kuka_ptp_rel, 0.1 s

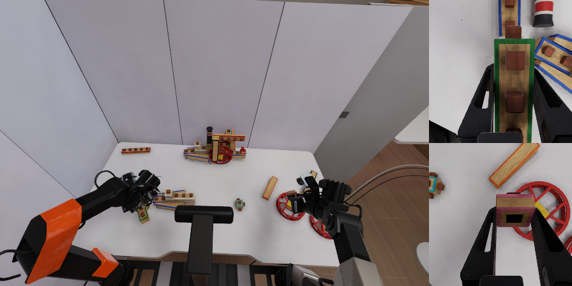R joints -16 65 -56 37 22 -22, 238 -330 182, 68 18 -71, 25 -97 0, 31. L joints -33 82 -61 51 27 -59, 230 278 115, 41 24 -88, 51 -86 0, 31. Camera -100 -13 808, 70 -1 -72, 3 -100 4

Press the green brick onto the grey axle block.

R: GRIP(0.0)
L: PTP_REL {A1 -0.05, A2 -0.05, A3 0.91, A4 -0.86, A5 0.01, A6 -0.03}
L: GRIP(0.1)
